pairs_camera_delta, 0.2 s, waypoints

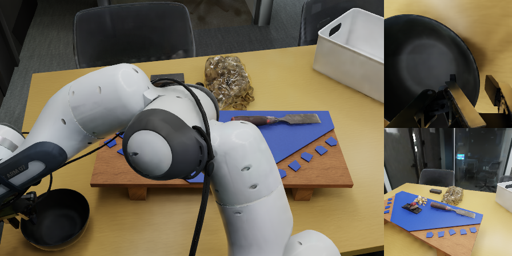R -421 236 973, 18 68 71, -97 25 1, 42. Camera 920, 0 -71 -71

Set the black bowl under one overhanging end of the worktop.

position x=-4 y=+3 z=+4 rotation rx=+0.2 ry=-0.7 rz=+1.0 grip=-40
